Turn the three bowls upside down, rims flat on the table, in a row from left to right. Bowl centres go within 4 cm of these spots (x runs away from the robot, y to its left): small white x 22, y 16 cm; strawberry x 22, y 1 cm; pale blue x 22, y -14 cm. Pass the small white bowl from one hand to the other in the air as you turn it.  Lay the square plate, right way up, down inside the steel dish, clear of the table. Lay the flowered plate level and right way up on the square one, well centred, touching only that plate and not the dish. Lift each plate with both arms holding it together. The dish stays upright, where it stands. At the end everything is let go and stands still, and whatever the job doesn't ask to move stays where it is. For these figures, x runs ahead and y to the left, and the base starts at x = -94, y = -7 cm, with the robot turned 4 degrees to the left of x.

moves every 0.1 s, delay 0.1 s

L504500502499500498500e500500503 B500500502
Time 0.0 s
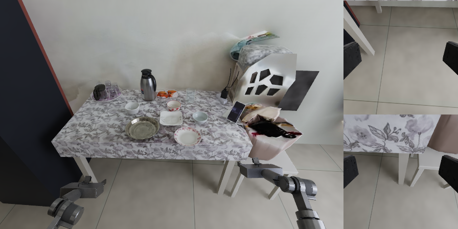C538 R610701392501565576600498500094e613662254 L396718375500569572600501500094e390664239 E500537

R500504497 L516495510499500495500e499499514
R500504497 L533493516496500490500e500498526
R500503498 L549488521493501485500e500496538
R500502499 L563482522491502482500e501493548
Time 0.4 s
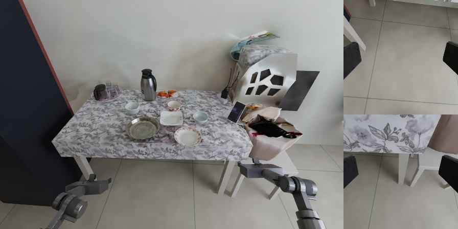C538 R610701392501565576600498500094e614662254 L409717378510574566599485502094e391663248 E500537

L574477519488504481500e501490554
L580471513485506481500e502485559
L581463504484507483500e502480561
L578458494482509487500e502476561
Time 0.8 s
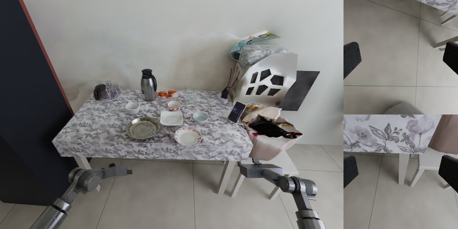C538 R610701392501565576600498500094e613662254 L438710381533581549592461503094e392659267 E500537

L569455485482511490500e503472560
L557453479483512493500e502470555
L544457474484512497500e502469549
L532460475486511500500e502470543
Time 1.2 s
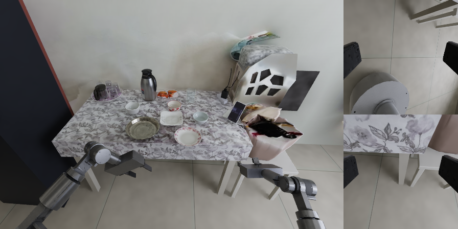C538 R610701392501565576600498500094e613662254 L467693372550585519586449503094e393648290 E500537

L520467477488509501500e501473534
L511474483492507501500e500479525
L505484491496505501500e499487514
L501492498e499494506
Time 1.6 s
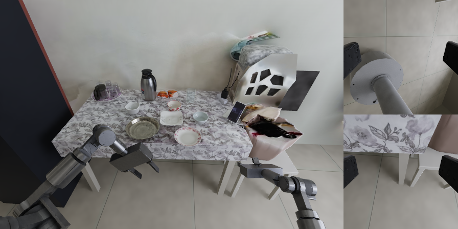C538 R610701392501565576600498500094e613662254 L475681363550586499586450501094e395639303 E500537

L499496502
L498498503
L498498503
L498498503
L499499502
hold
R491500501499500502500e499500503
R464497504496498509500e496498514
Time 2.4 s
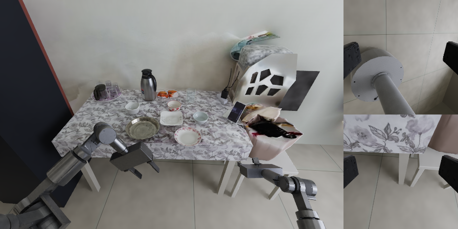C538 R609701392501566575600499500094e613661256 L475680362550587497587450501094e395638304 E500537

R431493506492496517500e493495527
R402486505488494522500e490491540
R385479495484491523500e487486548
R381472482479489521500e486481553
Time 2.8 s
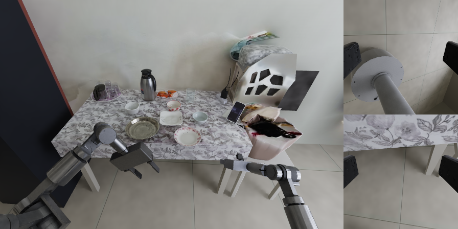C538 R578698393478573564597526504094e610658267 L475680362550587497587450501094e395638304 E500537

R388468468475489517500e486476557
R405465456475489511500e486472555
R426466449475489505500e487470550
R450470449477490500500e488469545
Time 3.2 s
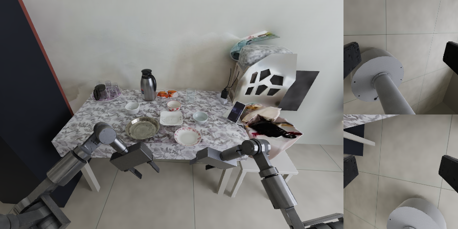C538 R534686377453583529587548503094e604649289 L475680362550587497587450501094e395638304 E500537

R469474455481492496500e490472538
R484481465486494494500e492477528
R494489480492497496500e495485517
R498495493497499498500e498494506
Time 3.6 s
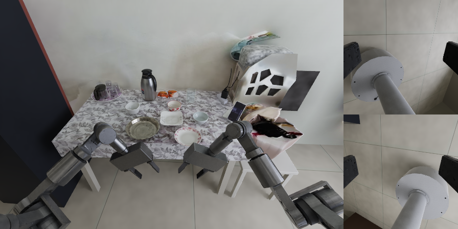C538 R521676360455589502589545500094e601639303 L475680362550587497587450501094e395638304 E500537

hold
hold
hold
hold
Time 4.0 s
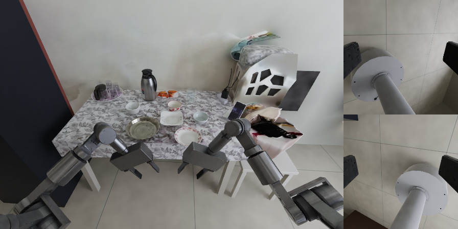C538 R521676359456590501590544500094e600637305 L475680362550587497587450501094e395638304 E500537

B505500500
B510500500
B515499500
B518499500
B519499500
B519499500
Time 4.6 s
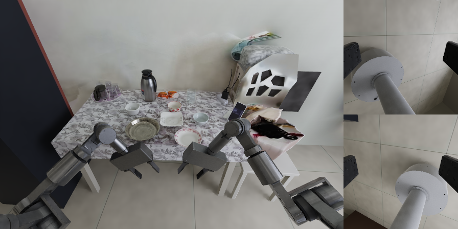C538 R516672357456590501590544500094e595634302 L470677360550587497587450500094e390634302 E500537

B519499500
B519499500
B519499500
B520499500
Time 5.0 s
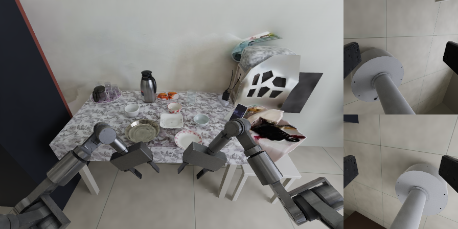C538 R522671358456590501590544500094e601632303 L476675361550587497587450500094e396633303 E500537

B520499500
B520499500
B519498500
B519498500
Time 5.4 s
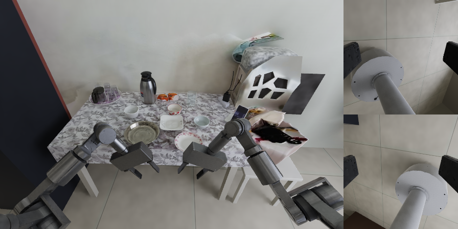C538 R517672358456590500590544500094e596633304 L471676361550587498587450501094e391634302 E500537

B519498500
B519499500
B519499500
B519499500
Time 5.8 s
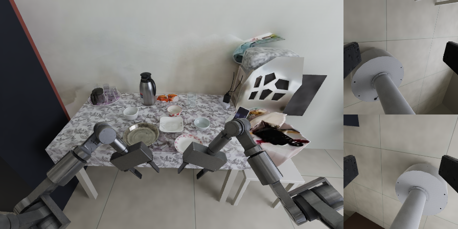C537 R518673361456590501590544499094e597635306 L472678364550587497587450500094e391635307 E500537

B519499500
B519499500
B520499500
B520498500
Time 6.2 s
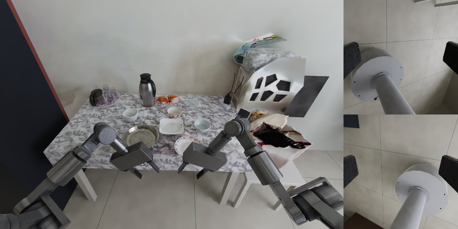C537 R521673361456590501590544499094e600635306 L475678365550587497587450499094e394635308 E500537

B520498500
B519498500
B519499500
B519499500
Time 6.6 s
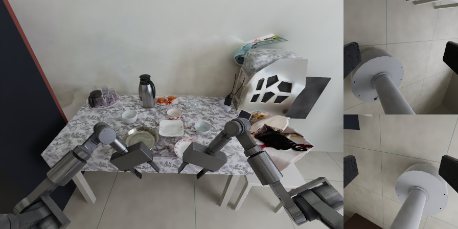C537 R518669364456590501590544500094e598631309 L473673367550587497587450500094e392631309 E500537

B519499500
B519499500
B519499500
B519499500
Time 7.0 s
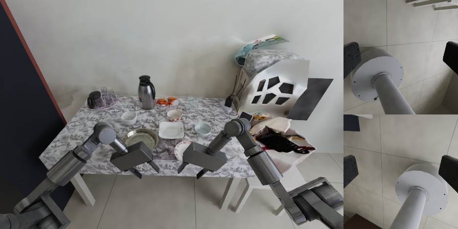C537 R515671360456590501590544498094e593633304 L469675364550587496587450499094e387633307 E500537

B520498500
B520498500
B520498500
B519499500
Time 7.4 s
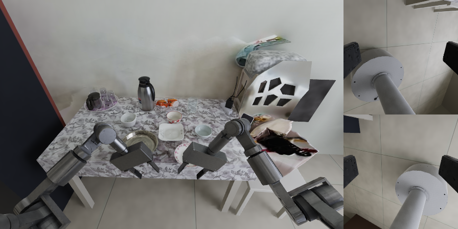C536 R521670363456590500590544500094e601632308 L476674366550587498587450501094e395632307 E500537

B519499500
B519499500
B519499500
B519499500
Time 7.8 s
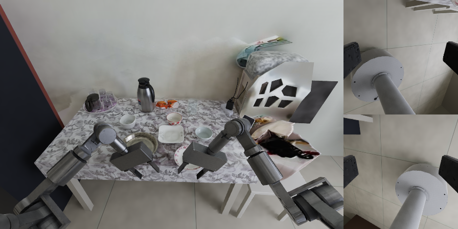C537 R520671365456590500590544501094e600632311 L475675367550587498587450501094e394633309 E500537

B519498500
B519498500
B519498500
B519499500
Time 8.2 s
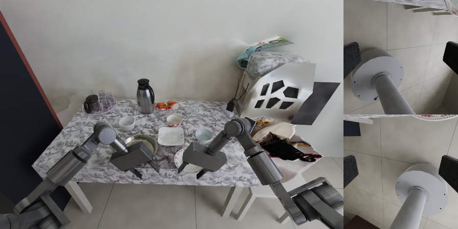C537 R517671362456590500590544501094e597632308 L472675365550587498587450501094e392633306 E500537

B520499500
B520499500
B520499500
B519499500
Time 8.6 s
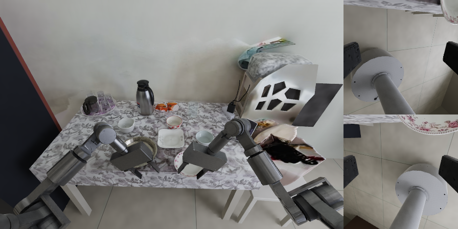C537 R520672362456590500590544500094e599634307 L474677365550587498587450501094e394634306 E500537

B519498500
B519498500
B519498500
B519499500
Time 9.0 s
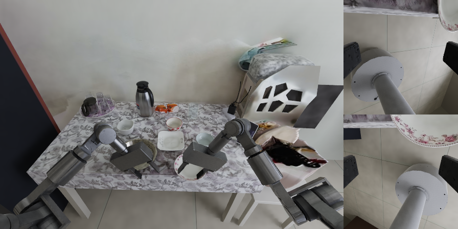C537 R520672363456590501590544499094e599634308 L475676366550587497587450500094e394634309 E500537

B519499500
B519499500
B519499500
B520499500
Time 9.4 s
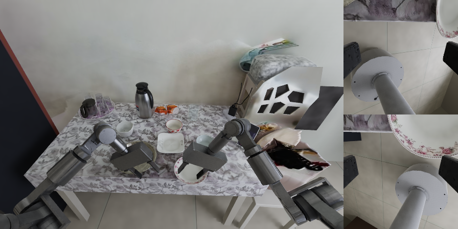C537 R521673362456590501590544500094e600634307 L475677365550587497587450501094e395635307 E500537

B520499500
B520498500
B519498500
B519498500
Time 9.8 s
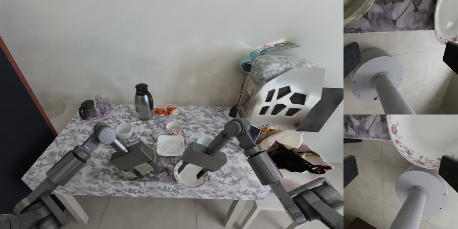C537 R520671361456590501590544499094e599633306 L474675364550587497587450500094e393633306 E500537

B519499500
B519499500
B519499500
B519499500
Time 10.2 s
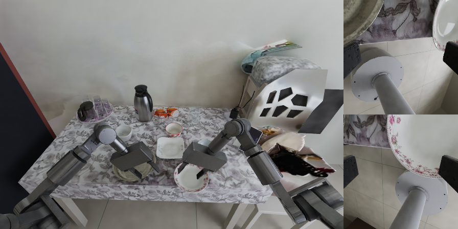C538 R522673362456590501590544500094e601634308 L476677365550587497587450501094e396635307 E500537

B519499500
B519498500
B519498500
B520498500
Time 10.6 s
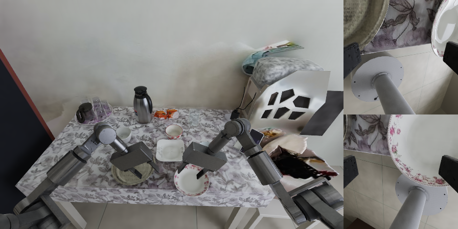C538 R522674358456590501590544499094e601636303 L476678361550587497587450500094e395636303 E500537

B520499500
B520499500
B519499500
B519499500
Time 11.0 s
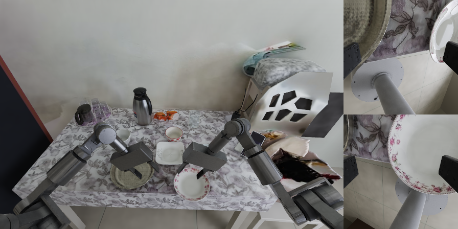C538 R518673360456590501590544499094e596634305 L472677364550587497587450499094e391635307 E500537

B519499500
B519498500
B519498500
B519498500
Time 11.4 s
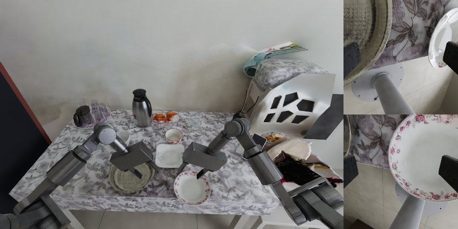C537 R520672363456590501590544500094e599633309 L474676367550587497587450500094e393634309 E500537

B519499500
B519499500
B520499500
B520499500
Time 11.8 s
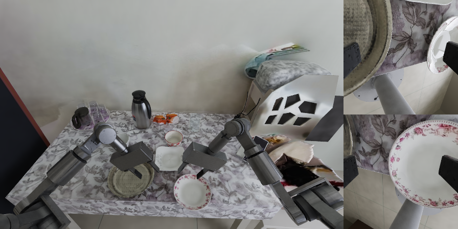C538 R519672361456590501590544500094e599634307 L474677365550587497587450500094e393634307 E500537

B520499500
B519499500
B519498500
B519498500
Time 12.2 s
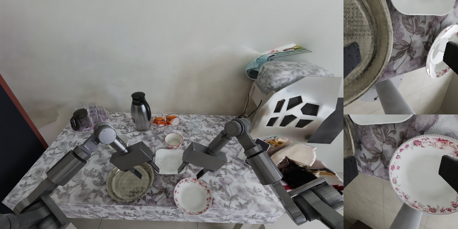C537 R519674360456590500590544500094e599636305 L473679363550587498587450501094e393636304 E500537

B519498500
B519499500
B519499500
B519499500
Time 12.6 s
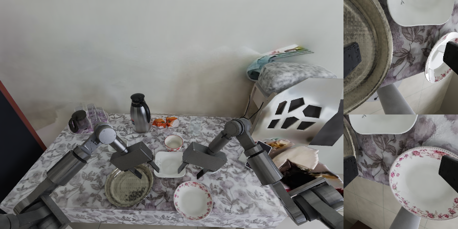C537 R520672359456590501590544500094e599634304 L474677362550587497587450500094e393635304 E500537

B519499500
B520499500
B520498500
B520498500
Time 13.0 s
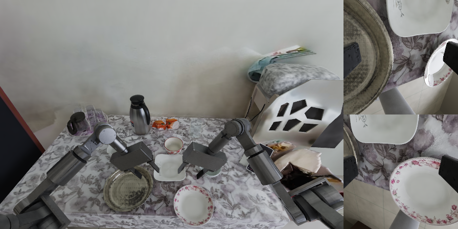C537 R521667362456590500590544500094e601628308 L475671365550587498587450501094e395629306 E500537

B519498500
B519499500
B519499500
B519499500
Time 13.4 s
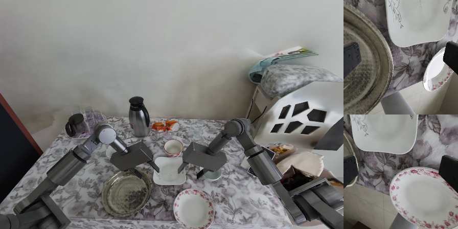C537 R519669359456590500590544500094e598631305 L473673362550587498587450501094e393631303 E500537

B519499500
B519499500
B519499500
B519498500
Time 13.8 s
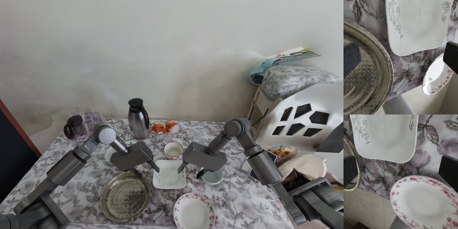C538 R520674362456590500590544500094e599635308 L474678365550587498587450501094e394636307 E500537

B519498500
B520498500
B520499500
B520499500
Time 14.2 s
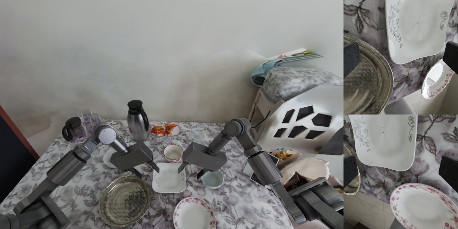C537 R519672367456590501590544500094e598634313 L474676371550587497587450500094e393634313 E500537

B519499500
B519499500
B519499500
B514499500
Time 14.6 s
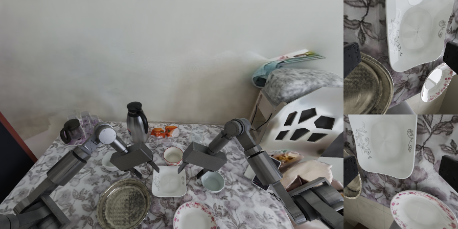C537 R518672361456590501590544500094e598633306 L473676364550587497587450500094e392634306 E500537

B509499500
hold
hold
hold
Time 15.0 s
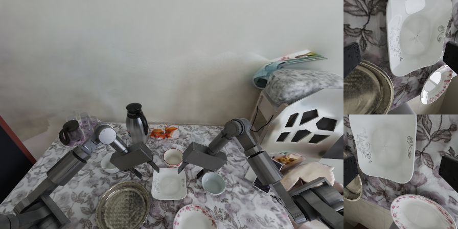C537 R520673363456590500590544500094e600634308 L474677365550587498587450501094e394635307 E500537

hold
R500506500500500501460 L500506501500500500460
R501512499500500501460 L500512501500500500460
R500515498500500500460 L500514501500500500460
R501515499500500500466 L500514501500500500465
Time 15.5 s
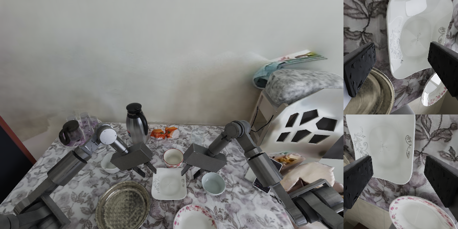C537 R520675362456590500590544500052e600635307 L475679366550586498586450500052e394635307 E500537

R501514499500500500480 L500514501500499500479
R501511499500500500493 L500511501500499500492
R500511499 L501511501
R500511499 L502511501
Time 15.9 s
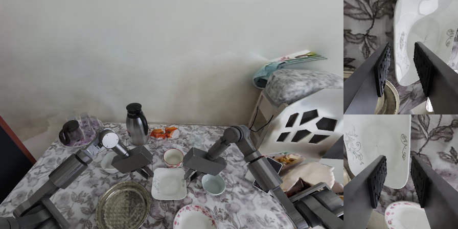C537 R520681362456590500590544500027e601637305 L474684367550587498587450501025e394636305 E500537

R499511499 L502511500
R499508499 L502508500
R499507499 L503507500
R499508500 L504506500
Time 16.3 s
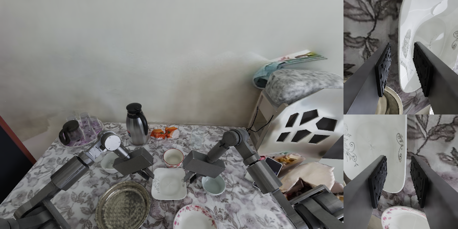C537 R520685362456590500590544500026e601639304 L475688367550587498587450501024e395637304 E500537

R499508499 L504507500
R499507499 L504506500
R499506500 L503506500
R500504500 L502504500
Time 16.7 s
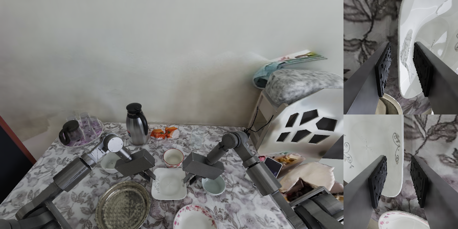C537 R520688361456590500590544500026e601639303 L477691367550587498587450501024e396638304 E500537

R499504500 L501502500
R498505500
R498504500 L501501500
R499504499
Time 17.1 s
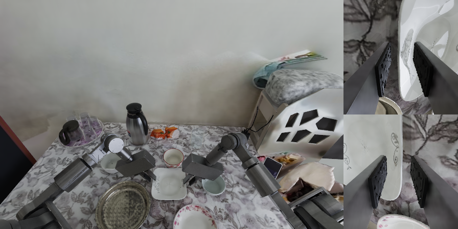C537 R520690361456590500590544500026e600640302 L477692367550587498587450501024e397638304 E500537

R499504500 L501501500
R499504500 L501502500
R499502500
R499502500
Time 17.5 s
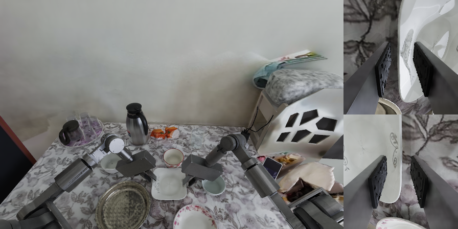C537 R519691361456590500590544500026e600640302 L477692367550587498587450501024e397638304 E500537

R498503500
R498503500
R498503500
R499504500
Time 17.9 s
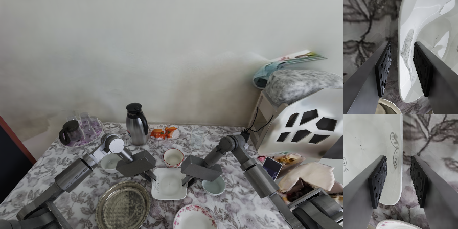C537 R518692361456590500590544500026e599640302 L477692367550587498587450501024e397638304 E500537

R499504500
R498503500
hold
hold
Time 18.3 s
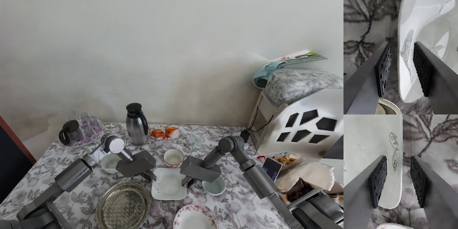C537 R518693361456590500590544500026e599641301 L477692367550587498587450501024e397638304 E500537

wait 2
R500501500 L501501500
R499502500 L501503500
R499502500 L501502500
R499502500 L501502500
R498502501 L502503500
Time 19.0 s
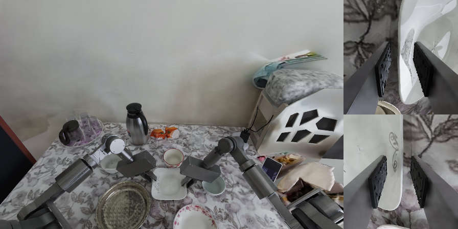C537 R517694361456590500590544500026e598641301 L478693367550587498587450501024e397638303 E500537

R498502500 L501502500
R499502500 L501502500
R499502500 L502503500
L502502499
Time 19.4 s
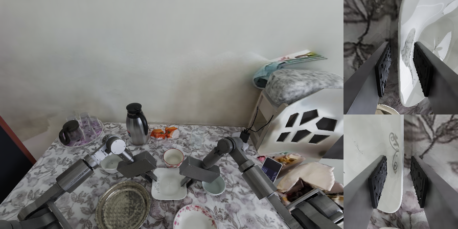C537 R517695362456590500590544500026e598641301 L478694367550587498587450501024e398638303 E500537

R499501500499500500494 L501501500500501500494
R499502500499500500494 L501502500500500500494
R499501500500499500489 L500501500500500500489
R500500500500500500489 L500500500500500500490
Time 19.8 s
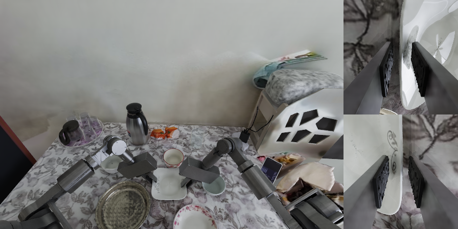C537 R516696361456590499590544500019e597641301 L478695367550587498587450501016e398638303 E500537

R500500500500500500492 L500500500500500500493
R500500500500500500493 L500500500500500500494
R500500500500500500495 L500500500500499500494
R500500500500500500495 L500500500500499500495
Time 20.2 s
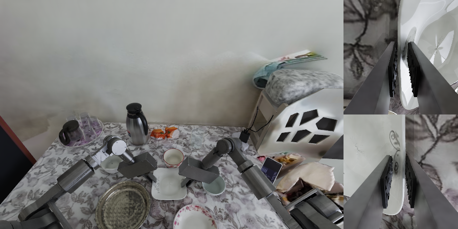C537 R516696361455590499590545500013e597641301 L479695367550587498587450500010e398638303 E500537

R500500500500500500504 L500501500500500500504
hold
hold
R500500495 L500500494
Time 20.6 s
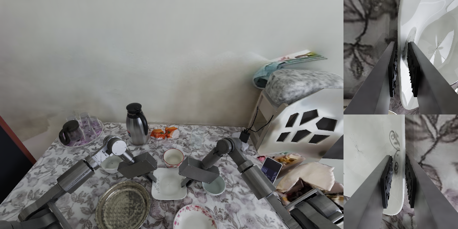C537 R516696361455590499590545500013e597641301 L479695367550587498587450500010e398639303 E500537

R500500489 L500500489
R500494492 L500495492
R500489497 L500488497
R499486500 L499486500
